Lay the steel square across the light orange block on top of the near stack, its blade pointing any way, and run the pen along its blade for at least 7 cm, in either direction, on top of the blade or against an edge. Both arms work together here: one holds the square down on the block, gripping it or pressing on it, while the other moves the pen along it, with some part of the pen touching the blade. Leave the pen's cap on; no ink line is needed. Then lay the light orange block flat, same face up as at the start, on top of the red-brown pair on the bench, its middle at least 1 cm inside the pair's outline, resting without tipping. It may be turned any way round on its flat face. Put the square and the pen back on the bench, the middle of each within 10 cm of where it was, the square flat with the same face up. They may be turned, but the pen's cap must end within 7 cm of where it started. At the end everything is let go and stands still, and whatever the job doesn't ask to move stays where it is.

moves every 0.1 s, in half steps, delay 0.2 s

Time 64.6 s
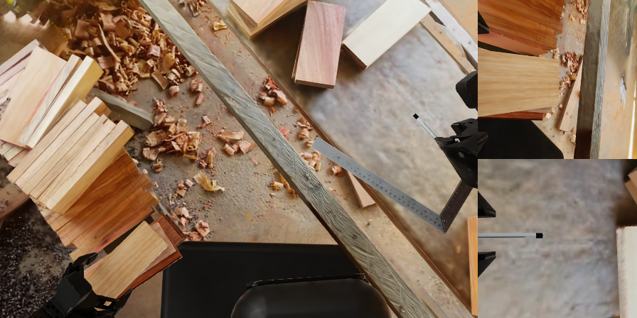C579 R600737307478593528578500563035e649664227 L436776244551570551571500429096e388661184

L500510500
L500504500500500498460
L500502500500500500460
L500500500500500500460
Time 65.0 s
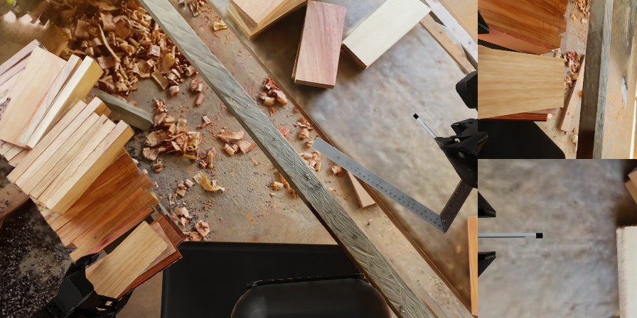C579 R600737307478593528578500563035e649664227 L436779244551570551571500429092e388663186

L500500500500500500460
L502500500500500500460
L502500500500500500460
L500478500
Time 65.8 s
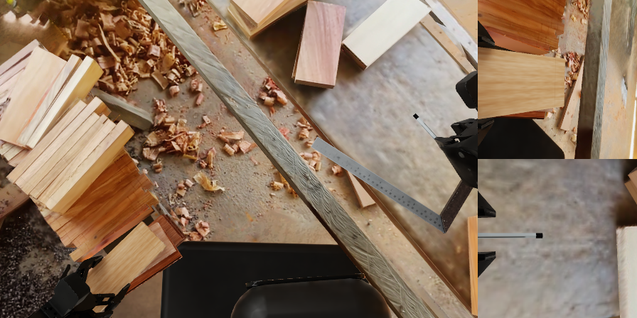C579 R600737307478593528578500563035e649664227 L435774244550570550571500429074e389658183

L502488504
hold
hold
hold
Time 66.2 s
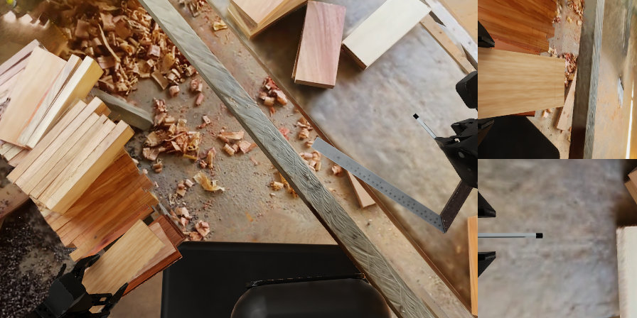C579 R600737307478593528578500563035e649664227 L435768244550570551571500429074e391653179

hold
L513488510
L525478521
L546454545502504498490
L560440563502506500490
L571428574504506500490
L573428572504506500490
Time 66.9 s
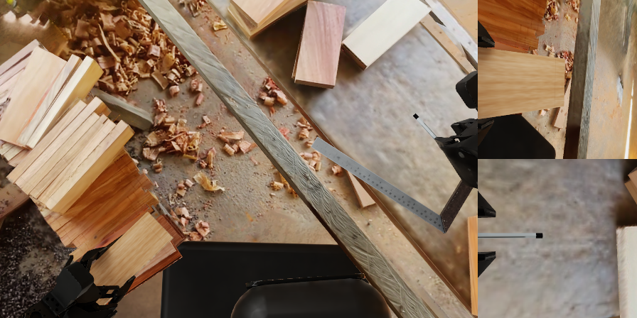C579 R600737307478593528578500563035e649664227 L441763250551571549570499429074e391652179

L571428572504508500490
L571428574504508500490
L569426574504506500490
L569426574506508499490
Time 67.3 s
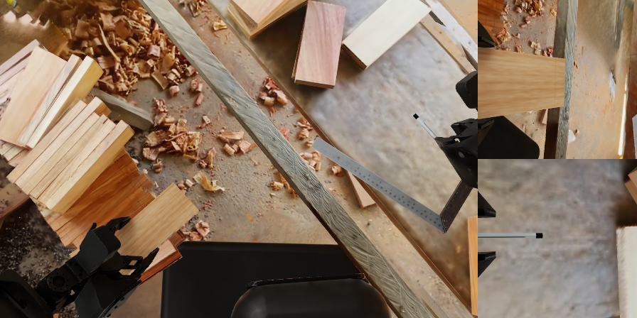C579 R600737307478593528578500563035e649664227 L455750263553571547568498426074e390654182

L569426574506508501490
L567428574504506502490
L567426574506506501490
L564428577506506501490
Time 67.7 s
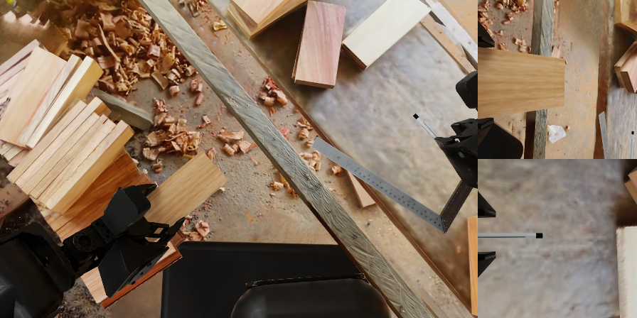C579 R600737307478593528578500563035e649664227 L470736277555571545565498424074e387663195

L562428577504506500490
L562428579504504500490
L553444572504502502490
L548460561504504500490
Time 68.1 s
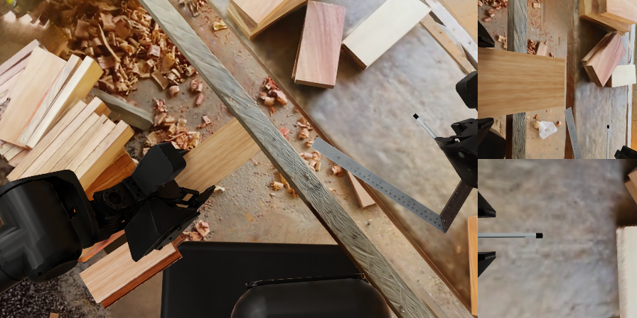C579 R600737307478593528578500563035e649664227 L484723290557570542561498421074e388671218

L527478539
L522494536
L529504541
L537508544500502500490
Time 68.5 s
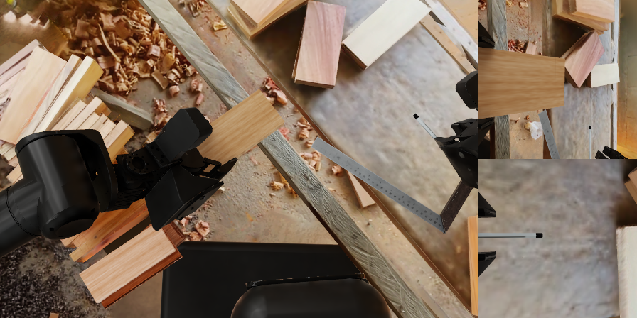C579 R600737307478593528578500563035e649664227 L493717300558569542559499419074e393674235

L536508544
L535508542500502502490
L536508544
L536506544502502500490
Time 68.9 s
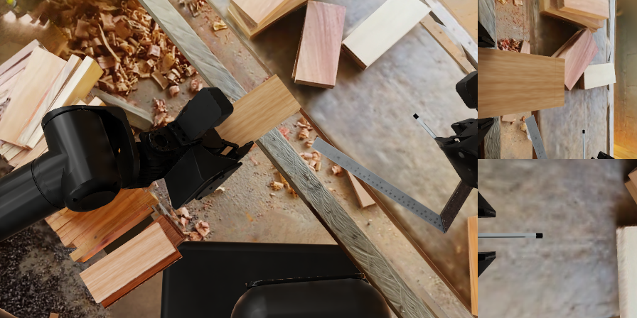C579 R600737307478593528578500563035e649664227 L501718308559570541558499418074e399676245

L536508544
L536508544500502500490
L537506544
L536506544500502500490
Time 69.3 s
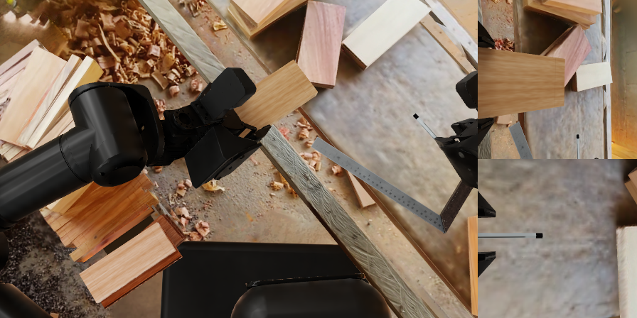C579 R600737307478593528578500563035e649664227 L508720316560570540556500417074e407678254

L535508542
L534508544502502500490
L536506544
L538506546
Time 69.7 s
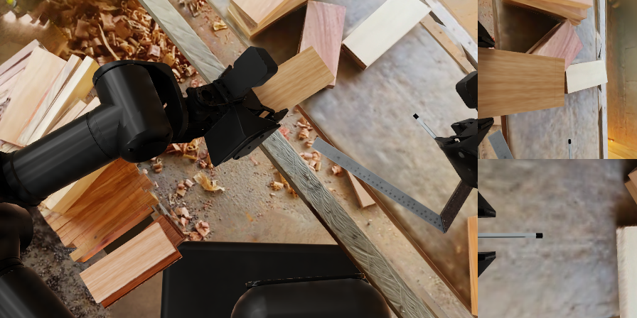C579 R600737307478593528578500563035e649664227 L516722324561570538554499416074e415678262

L538506546500502500490
L536506544
L534506546502502500490
L537506544
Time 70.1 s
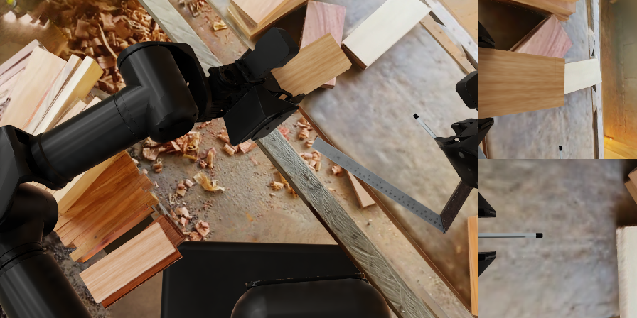C579 R600737307478593528578500563035e649664227 L525724332561570537552499415074e424679268

L536506546
L536506544500502500490
L536506546
L527512539
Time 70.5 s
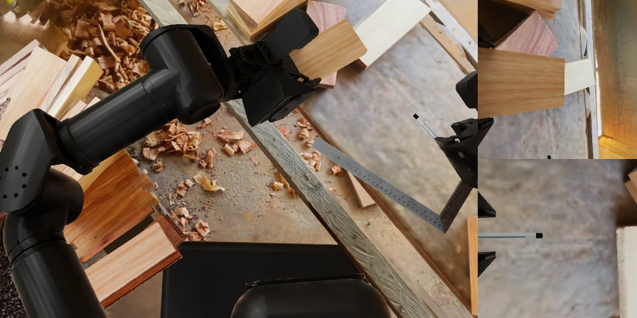C579 R600737307478593528578500563035e649664227 L533726340562570536550499414074e433678273

L522518532502500500490
L508528519
L501534508
L498530502
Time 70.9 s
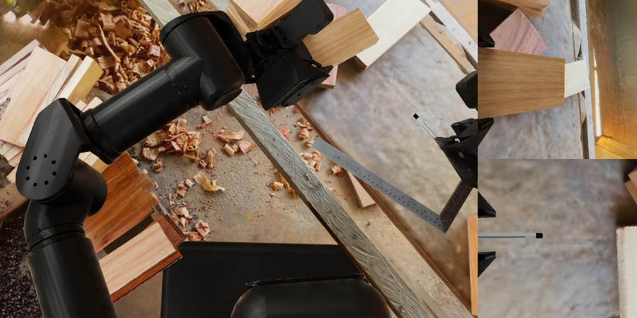C579 R600737307478593528578500563035e649664227 L538729346563569535549500413074e441678276

L498522502
L500512502
L500508502
L500502504500500500528
